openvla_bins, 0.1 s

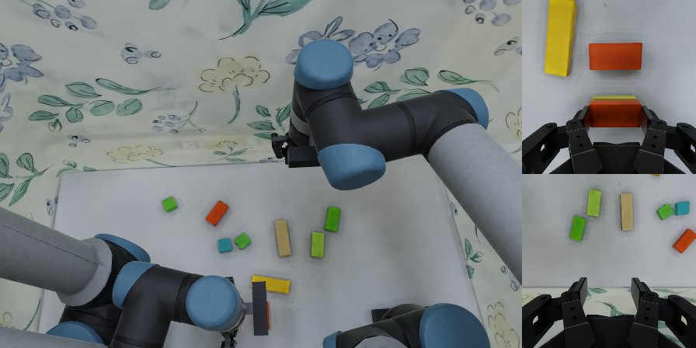R 87 -31 786, 1 40 92, -100 5 -1, 50. L -63 301 841, 2 40 92, 5 91 -40, 54. Camera 931, -2 -40 -92

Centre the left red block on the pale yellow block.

128 128 128 128 128 128 151 128 128 129 128 128 128 43
